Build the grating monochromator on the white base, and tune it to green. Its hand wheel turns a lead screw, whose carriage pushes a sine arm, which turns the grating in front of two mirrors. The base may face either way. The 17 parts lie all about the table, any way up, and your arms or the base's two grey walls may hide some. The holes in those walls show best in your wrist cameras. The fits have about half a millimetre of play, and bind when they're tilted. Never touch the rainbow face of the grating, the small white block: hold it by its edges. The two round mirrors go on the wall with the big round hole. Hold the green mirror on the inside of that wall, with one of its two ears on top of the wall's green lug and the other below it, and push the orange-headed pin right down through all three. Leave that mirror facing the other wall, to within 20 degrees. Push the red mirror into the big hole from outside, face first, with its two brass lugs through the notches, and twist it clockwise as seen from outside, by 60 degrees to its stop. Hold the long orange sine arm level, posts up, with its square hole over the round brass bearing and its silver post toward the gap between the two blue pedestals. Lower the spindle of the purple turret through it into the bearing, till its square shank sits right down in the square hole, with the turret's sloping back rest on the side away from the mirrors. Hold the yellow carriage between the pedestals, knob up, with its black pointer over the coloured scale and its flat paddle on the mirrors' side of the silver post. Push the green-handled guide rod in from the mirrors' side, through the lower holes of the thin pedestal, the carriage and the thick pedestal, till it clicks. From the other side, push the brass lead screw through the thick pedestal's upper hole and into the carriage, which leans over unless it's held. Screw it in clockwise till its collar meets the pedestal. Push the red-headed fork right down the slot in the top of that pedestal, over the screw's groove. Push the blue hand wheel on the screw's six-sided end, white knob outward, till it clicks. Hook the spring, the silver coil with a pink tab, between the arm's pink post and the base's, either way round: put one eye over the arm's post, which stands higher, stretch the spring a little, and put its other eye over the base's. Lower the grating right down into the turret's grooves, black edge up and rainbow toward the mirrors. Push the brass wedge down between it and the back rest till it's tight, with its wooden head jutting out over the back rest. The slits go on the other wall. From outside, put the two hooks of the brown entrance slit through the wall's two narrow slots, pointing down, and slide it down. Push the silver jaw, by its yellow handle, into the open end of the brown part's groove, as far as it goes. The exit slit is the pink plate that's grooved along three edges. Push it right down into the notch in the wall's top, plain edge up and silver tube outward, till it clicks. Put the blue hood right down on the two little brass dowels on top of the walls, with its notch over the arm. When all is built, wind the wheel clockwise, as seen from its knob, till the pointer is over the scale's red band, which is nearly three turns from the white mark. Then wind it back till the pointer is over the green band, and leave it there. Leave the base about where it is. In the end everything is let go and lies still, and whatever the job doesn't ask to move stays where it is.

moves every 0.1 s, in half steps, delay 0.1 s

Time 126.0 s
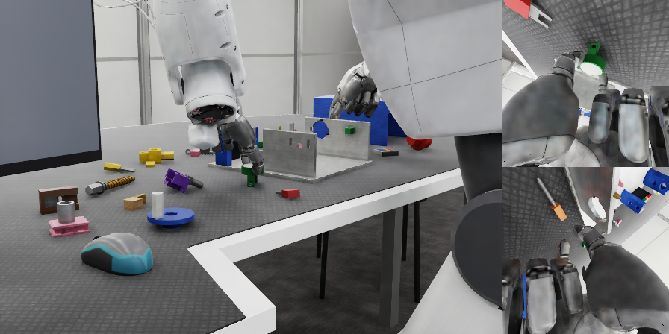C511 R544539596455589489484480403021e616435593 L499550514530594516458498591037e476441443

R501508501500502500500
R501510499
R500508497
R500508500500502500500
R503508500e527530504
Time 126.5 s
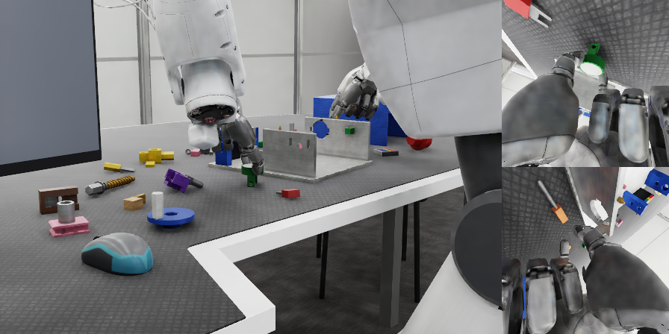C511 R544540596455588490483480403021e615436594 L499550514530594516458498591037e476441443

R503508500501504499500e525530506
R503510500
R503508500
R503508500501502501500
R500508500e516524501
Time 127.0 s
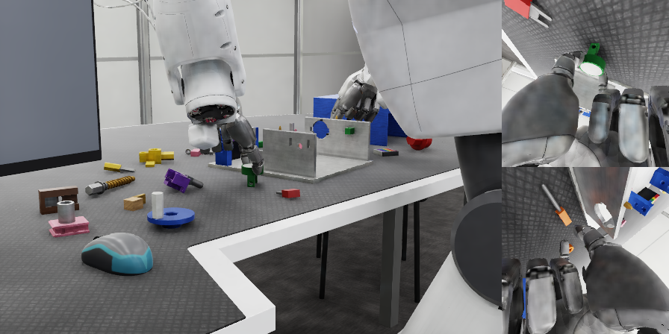C511 R544542596455589492481481404021e619442594 L499550514530594516458498591037e476441443

R503510500500504500500
R500506500
R503504500
hold
hold
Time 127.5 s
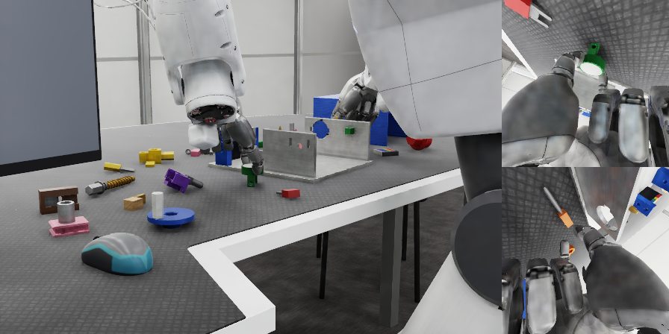C511 R545544596454588492480481404021e621445594 L499550514530594516458498591037e476441443

hold
R499508499
R494514497
R493514496501502499500
R494510497
R497510497
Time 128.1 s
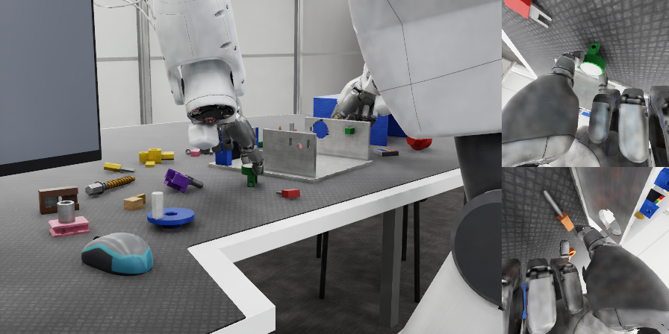C511 R543546596454589492480481404021e620447594 L499550514530594516458498591037e476441443

R497510497501504499500
R496510499499502499500
R496506499
hold
hold
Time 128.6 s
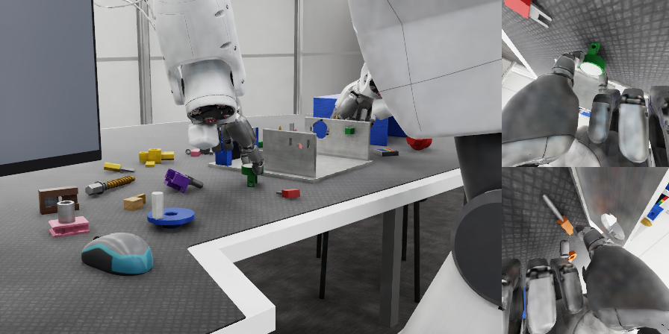C511 R543548595455589492479480404021e618448594 L499550514530594516458498591037e476441443

hold
R500504497499496493500
R499506496499492487500
R496502499497494492500
R497504500497496492500
R499506499499494490500e460474494
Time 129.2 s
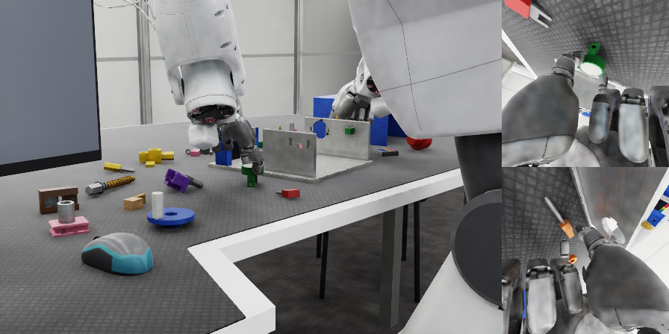C511 R542550595461592488481480404021e614446594 L499550514530594516458498591037e476441443

R497504497499492490500e458472491
R496504499499496496500
R496506499
R496508499e475494494
R496506499e469488491
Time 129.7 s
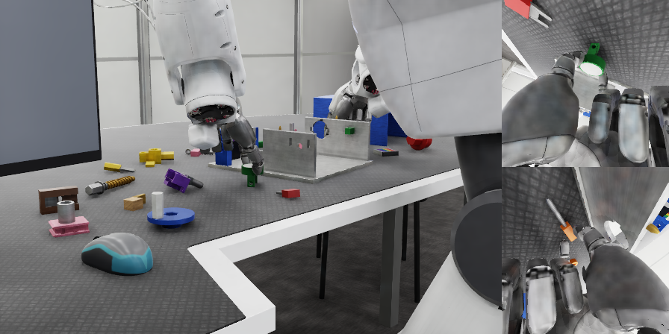C511 R542552594467593486483479404021e608443593 L499550514530594516458498591037e476441443

R496504499
R497506500
R496506499
R497506497e475492491
Re476490493
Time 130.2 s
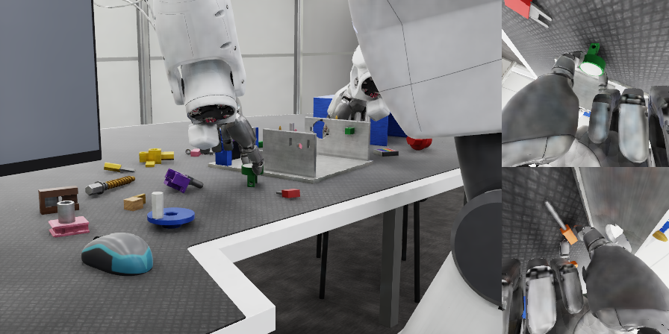C511 R541553594466593486483479404021e604442592 L499550514530594516458498591037e476441443

hold
hold
hold
R499500501500500500483
R499500501500500500483
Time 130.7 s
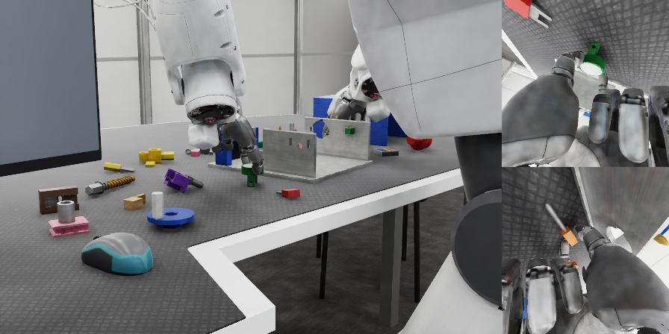C511 R541553594466593486483480404017e601441591 L499550514530594516458498591037e476441443

hold
hold
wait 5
R508498509500488500491
R514496517500476500491
R514498517500478500491
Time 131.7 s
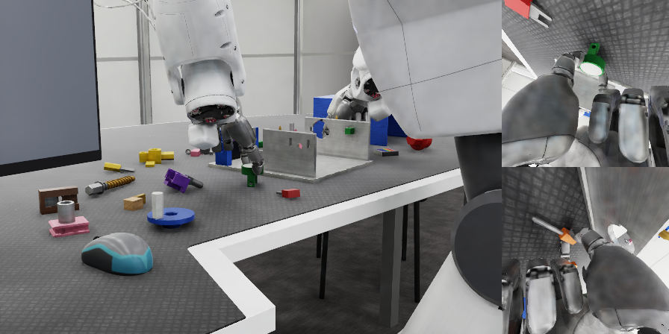C511 R541553595467593484489479403012e602440591 L499550514530594516458498591037e476441443

R511498514500482500491
R511500514500482500491
R510500516500482500491
R510500513500484500491
R508500511501486501491
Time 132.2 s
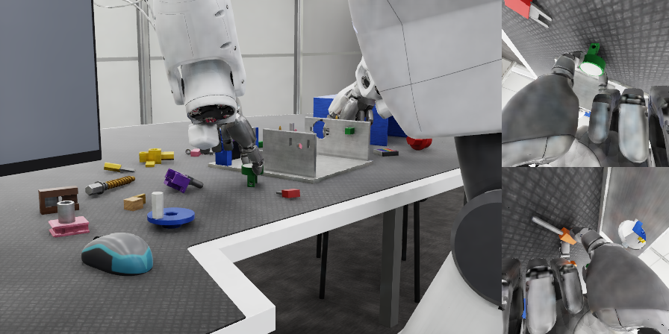C511 R544553598471593478507479402012e606438592 L499550514530594516458498591037e476441443

R508500511501488501491
R507500510500488500491
R507500510500488500491
R507498510501490499491
R507498507501492499491
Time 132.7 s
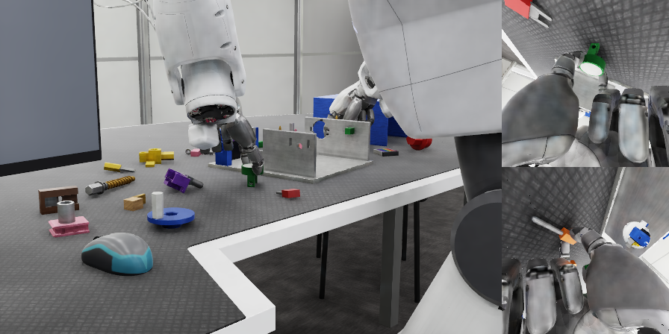C511 R546553600473593475518480404012e608437592 L499550514530594516458498591037e476441443

R503500503
R503500503500494500491
R503500506500492500491
R504500507500492500491
R506500506500492500491
